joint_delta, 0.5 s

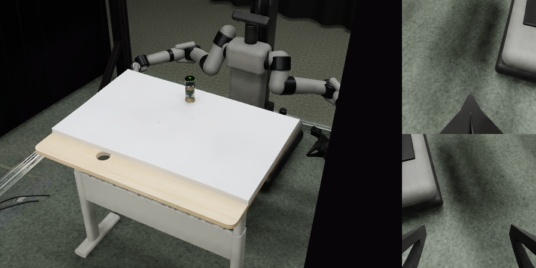R joints 59 63 76 -109 41 -5 -99, 287 -420 -275, 24 73 -64, 95 -31 1, 89. L joints 59 64 76 -109 41 -5 -99, 288 420 -274, 24 -73 -65, -95 -30 -1, 0. Torso joints 79. Camera 1979 830 1111, -69 -39 -60, -49 87 0

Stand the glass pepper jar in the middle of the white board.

R506489524491503515500500 L501491519491502518496500 T550
